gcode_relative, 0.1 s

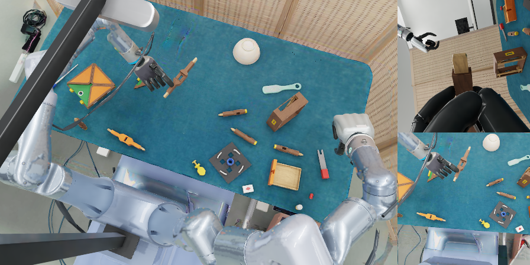R 351 -469 393, -22 14 -96, 95 23 -19, 28, tips -21 90 118, -41 112 145, -39 76 93, -50 75 74, -64 75 60. L 420 46 246, -8 -100 0, 23 -2 -97, 19, tips 10 96 116, 34 111 147, 30 72 85, 43 79 70, 57 75 56. Camera 7 -193 1224, 28 10 -95, 34 -94 0

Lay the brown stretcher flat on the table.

T1 G91 G1 X0.0 Y0.0 Z0.0 A0.0 B0.0 C0.0 S33.0
T2 G91 G1 X-3.6 Y-1.7 Z9.9 A-0.6 B1.3 C-0.7 S0.0
